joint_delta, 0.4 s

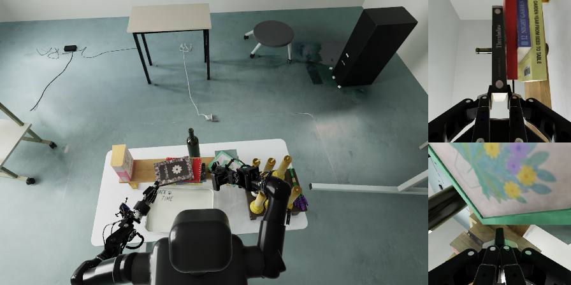R joints 97 -17 -38 77 -123 -3 2, 486 -54 169, 47 52 -71, -78 -12 -61, 0. L joints 3 39 -54 -94 45 -4 -29, 404 225 211, 88 -48 0, 1 0 -100, 25. Camera -82 -48 1383, 53 -2 -85, -4 -100 0

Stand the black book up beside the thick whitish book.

L497491502515507494493518
